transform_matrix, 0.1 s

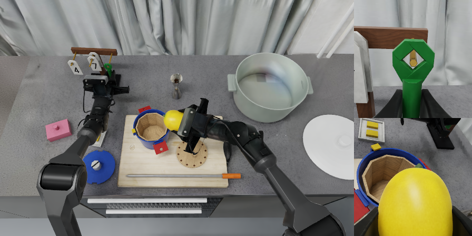R 366 1 188, 44 71 -55, 89 -31 32, 58. L 604 255 128, 99 -7 -8, -7 -100 -1, 14. Camera 3 -2 870, 48 1 -87, 0 -100 -1
right matrix: -0.056 0.894 0.445 0.366 0.632 -0.313 0.709 0.001 0.773 0.321 -0.548 0.188; gripper: 0.058
left matrix: 0.075 -0.069 0.995 0.604 -0.014 -0.998 -0.068 0.255 0.997 -0.009 -0.076 0.128; gripper: 0.014

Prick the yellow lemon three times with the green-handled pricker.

right matrix: -0.063 0.900 0.432 0.362 0.591 -0.315 0.743 0.009 0.804 0.302 -0.512 0.192; gripper: 0.051
left matrix: 0.087 -0.082 0.993 0.583 -0.003 -0.997 -0.082 0.250 0.996 0.005 -0.087 0.130; gripper: 0.007
